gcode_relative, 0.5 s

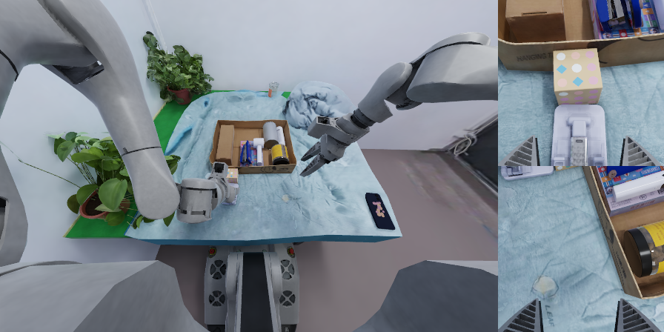R 391 -201 185, 7 29 -95, 97 -26 -1, 69. L 343 111 76, 50 -6 -86, -11 -99 1, 78. Base. Head 0 54. Camera 51 26 647, 59 -1 -81, 0 -100 1

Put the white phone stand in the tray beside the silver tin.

T1 G91 G1 X0.0 Y0.0 Z0.0 A0.0 B0.0 C0.0 S70.2
T2 G91 G1 X4.7 Y-0.1 Z-46.4 A0.4 B-0.1 C0.0 S84.3
